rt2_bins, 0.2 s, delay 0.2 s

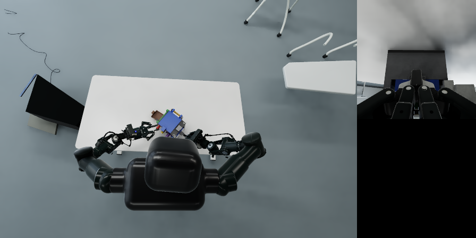R 288 -98 70, 43 57 -70, -80 60 0, 3. L 329 95 119, 37 -90 -24, -92 -38 0, 29. Camera 10 -45 1283, 31 0 -95, 2 -100 1

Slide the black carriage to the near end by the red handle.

0 126 125 128 128 128 128 246 128 128 128 128 128 128 173
